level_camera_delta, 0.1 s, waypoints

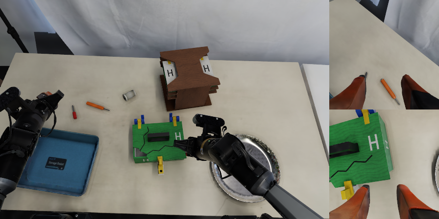R 109 678 222, -16 93 34, 97 21 -11, 31. L -349 598 338, -22 57 79, 80 -36 48, 36. Camera 878, 2 89 46, 100 -2 0

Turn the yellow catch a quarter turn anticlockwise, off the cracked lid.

R462517498487490493501 L504517526489493489499
